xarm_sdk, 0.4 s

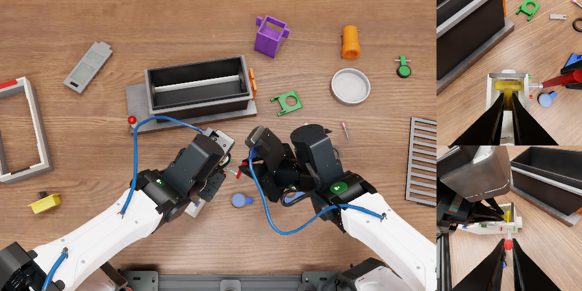R 240 -30 107, 29 71 -64, 83 -52 -21, 13. L 250 46 77, 46 -29 -84, -56 -83 -2, 13. Camera 28 35 895, 31 -1 -95, 0 -100 1
right.set_servo_cartesian([240.3, -30.0, 107.0, -162.1, -47.6, 44.2])
right.set_gripper_position(116)
left.set_servo_cartesian([250.4, 46.5, 77.5, -178.8, -32.8, -34.5])
left.set_gripper_position(120)

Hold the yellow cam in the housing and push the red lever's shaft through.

right.set_servo_cartesian([241.3, -28.9, 107.0, -161.8, -47.5, 43.9])
right.set_gripper_position(0)
left.set_servo_cartesian([250.6, 46.7, 77.5, -178.7, -32.8, -34.5])
left.set_gripper_position(231)
